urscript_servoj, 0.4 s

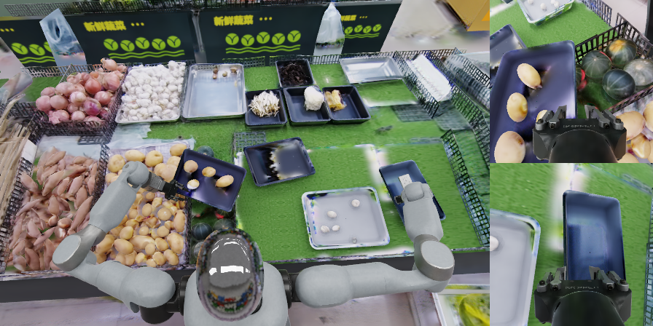R joints 34 6 -95 64 54 -37 -21, 422 -807 94, 34 -35 -87, 9 -91 40, 43. L joints 13 -26 30 -89 -12 -12 72, 483 218 129, 4 -57 -82, -85 41 -33, 35. Camera -128 -30 1363, 53 -2 -85, -6 -100 -1
servoj([0.5891, 0.0960, -1.6612, 1.1202, 0.9370, -0.6502, -0.3672]) # right
rq_move(147) # right
servoj([0.2271, -0.4501, 0.5295, -1.5458, -0.2153, -0.2128, 1.2587]) # left
rq_move(166) # left

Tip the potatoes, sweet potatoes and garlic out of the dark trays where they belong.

rq_move(145) # right
servoj([0.2636, -0.5100, 0.5651, -1.4895, -0.1422, -0.2178, 1.1805]) # left
rq_move(164) # left
